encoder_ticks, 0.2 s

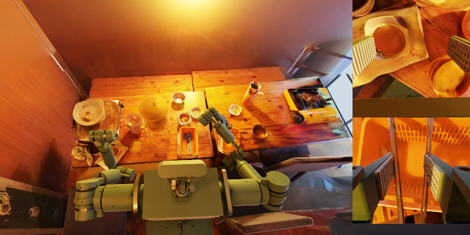R joints 146 -103 51 54 3 -128 -50, 451 -385 76, -10 -49 -87, -98 18 1, 35. L joints -111 -101 100 -135 18 141 -38, 387 443 142, 27 2 -96, 63 -76 16, 85. Camera -119 22 1366, 49 -1 -87, -4 -100 -1
3715,872,2632,2666,2083,588,1481,35,784,893,3190,516,2253,3656,1611,85

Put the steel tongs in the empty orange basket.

3714,872,2631,2665,2083,589,1482,56,784,893,3190,516,2253,3656,1611,85
